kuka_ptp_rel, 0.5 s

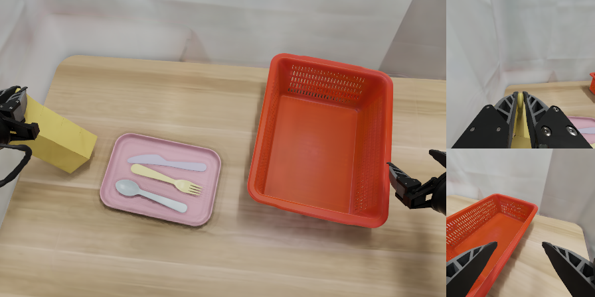R joints -113 -82 124 -133 -10 48 56, 359 -297 148, 78 25 -57, 30 -95 0, 82. L joints 105 -57 -125 -124 -29 55 -24, 441 375 245, 88 -14 -45, -17 -99 -1, 9. Camera 95 39 802, 41 0 -91, 0 -100 0

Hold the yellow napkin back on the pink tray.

L: PTP_REL {A1 0.02, A2 0.08, A3 -0.03, A4 0.06, A5 -0.17, A6 0.03, A7 0.15}
L: GRIP(0.0)
